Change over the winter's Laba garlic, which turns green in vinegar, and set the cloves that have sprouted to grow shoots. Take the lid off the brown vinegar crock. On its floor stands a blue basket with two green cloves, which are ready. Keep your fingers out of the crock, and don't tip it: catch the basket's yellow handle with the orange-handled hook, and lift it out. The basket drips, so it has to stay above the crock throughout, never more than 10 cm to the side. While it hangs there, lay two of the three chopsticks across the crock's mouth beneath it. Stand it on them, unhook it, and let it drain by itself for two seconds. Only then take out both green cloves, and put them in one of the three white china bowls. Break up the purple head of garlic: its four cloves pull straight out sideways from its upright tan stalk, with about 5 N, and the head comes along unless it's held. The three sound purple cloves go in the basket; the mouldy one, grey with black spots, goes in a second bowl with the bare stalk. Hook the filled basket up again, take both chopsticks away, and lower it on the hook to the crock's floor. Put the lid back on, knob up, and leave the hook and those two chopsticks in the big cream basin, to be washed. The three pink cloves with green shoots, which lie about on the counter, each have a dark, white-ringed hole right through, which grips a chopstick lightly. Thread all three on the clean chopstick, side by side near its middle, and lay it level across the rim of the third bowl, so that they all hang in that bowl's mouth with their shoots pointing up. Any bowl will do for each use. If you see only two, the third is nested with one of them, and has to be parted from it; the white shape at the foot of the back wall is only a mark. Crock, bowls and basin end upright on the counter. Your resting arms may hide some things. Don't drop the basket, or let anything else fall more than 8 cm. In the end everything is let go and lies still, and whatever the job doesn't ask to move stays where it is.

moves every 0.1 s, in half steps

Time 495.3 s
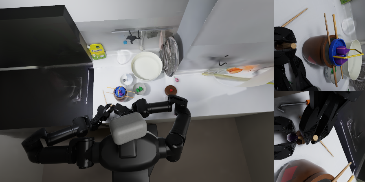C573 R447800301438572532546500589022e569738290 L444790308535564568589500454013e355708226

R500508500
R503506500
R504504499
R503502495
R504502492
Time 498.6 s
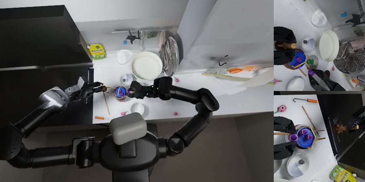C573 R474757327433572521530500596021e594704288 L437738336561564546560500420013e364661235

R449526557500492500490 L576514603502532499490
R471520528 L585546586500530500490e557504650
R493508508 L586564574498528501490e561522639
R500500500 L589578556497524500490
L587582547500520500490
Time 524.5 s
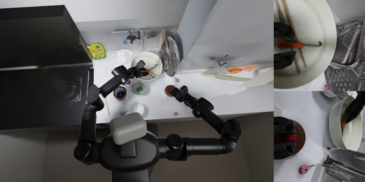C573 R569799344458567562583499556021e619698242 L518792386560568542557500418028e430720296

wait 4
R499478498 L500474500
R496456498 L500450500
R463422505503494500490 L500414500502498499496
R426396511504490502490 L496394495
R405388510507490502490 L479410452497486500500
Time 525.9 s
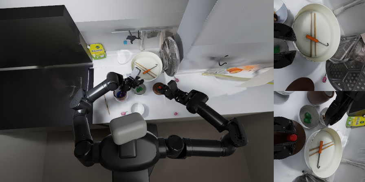C573 R535766339449569552572501569021e618694243 L503767355542575551580495440025e405726289

R378434499507472502490 L433482395490472500500e428520458
R374444497505468503490 L426488396493474503500
R370462492504464502490 L425496391493476503500
R371472494504462502490 L423494395491474502500
R371484494504460502490 L420496398491474502500e418476450
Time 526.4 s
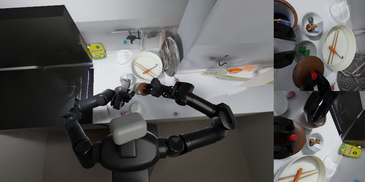C573 R506759334437569536550501586021e613699263 L484764330528580553592494461025e390731278

R373492495505458503490 L418498399493474501500e414458451
R373500492503458503490 L409506401494474505500
R375508488501458502490 L412512398491474505500
R375508488501458502490 L411522403488472504500e428422450
R375508488501458502490 L407530411489470506500
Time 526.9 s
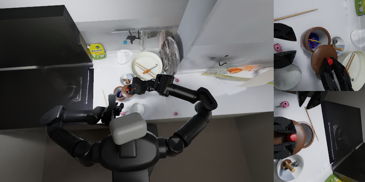C573 R471762330427568506509501600021e593706289 L459767303510585552599493491025e368717263

R394504493503464503490 L407552421489466506500
R414502495503472503490 L409572429487464506500
R454498504501486502490 L417596452484464505500
R483492504 L426612472484464505500
R498490510 L441602481485470504500
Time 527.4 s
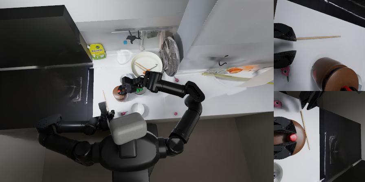C573 R457764327427568493492501600021e580708298 L439787292492590543597498524025e361715250

R496490508 L453584487488476504500
R496490508 L475544495494488502500
R496490508 L493514498
R498492504
R497494503
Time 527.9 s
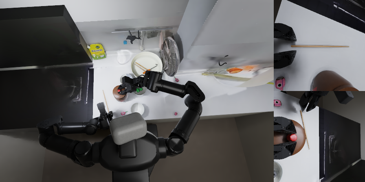C573 R457763328426567493492501600021e580707298 L434795291487591538595500532025e361717248

R498496501
R498496501
hold
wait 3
R500510500
R500522500
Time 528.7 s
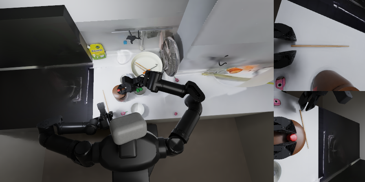C573 R457763329426567494492500600021e580708298 L434795291487591538595500531025e361717248

R502534499
R503540497
R502532496
R501524494
R499514496500500500518
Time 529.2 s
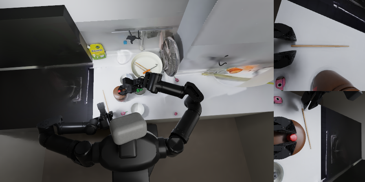C573 R457769329426567494492500600021e580710298 L434795291487591538595500531025e361717248

R500508497500500500518
R500506497499500498516
R502508496499500498507
R502508496
R503508497
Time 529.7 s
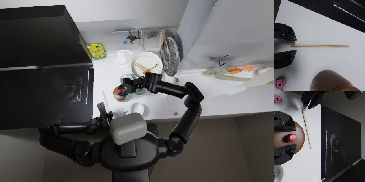C573 R457769329426567494492500600038e580710298 L434795291487591538595500531025e361717249

R502506499
R500504497
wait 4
R514480501 L499512506
R525462503 L499522511
R563458521500514497500 L497530513500498500500
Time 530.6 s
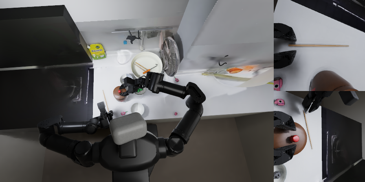C573 R461767329426567495494501600038e584708296 L434798293487591539595500532025e362718249

R593464532499524496500 L496536511
R614480542498532494500 L496534508
R618488544498536494500 L495530507
R621494544498538494500 L498518501498498501475
R622492545499538493500 L499508498498498501475e504498512
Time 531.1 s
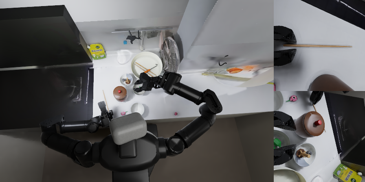C573 R491764339432572515525504597038e601703282 L433804295487591538594500533011e363720250

R622494543498538491500 L502502499500500500484
R621494544497538493500 L500502500500502500495
R621496544498536494500 L502502499500500500495
R623498544499536493500 L499500498500500500494
R626506544499536493500
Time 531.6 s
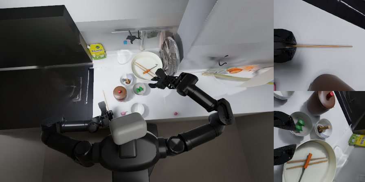C573 R523765350446577534556503583038e610699268 L434804295487591539595500532006e363719251

R624510541498534494500
R624522538498532494500
R624530536498530494500 Le502494512
R622542530496526495500 Le502492512
R620552527496524495500
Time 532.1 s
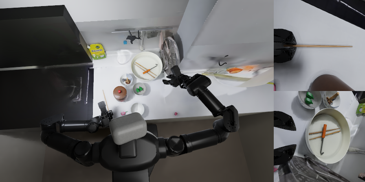C573 R554772359460580545575501566038e614698260 L433804295487591539595500532006e363718252

R614566520497518497500
R613572519497514497500
R617580514496514495500
R620580518498516494500
R592570508496512498500
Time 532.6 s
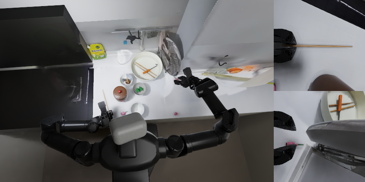C573 R580788365467581548583500556038e615701258 L433804295487591539595500532006e363718252

R572556506497508500500
R537530504
R513512500
R497498503
R497498503
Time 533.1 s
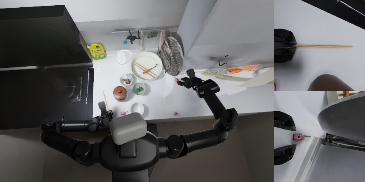C573 R589795365469582548585500553038e614703259 L433804295487591539595500532006e363718252

hold
hold
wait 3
R497510505500502500500
R493520508
R489530509500504500500
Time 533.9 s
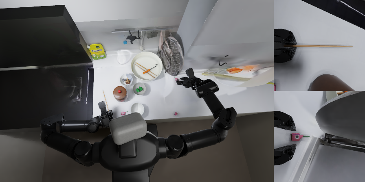C573 R588797367470582549585500553038e614704260 L433804295487591539595500532006e363718252

R491538508
R491536508
R495532507
R500518503499502498462
R500508497499502498462
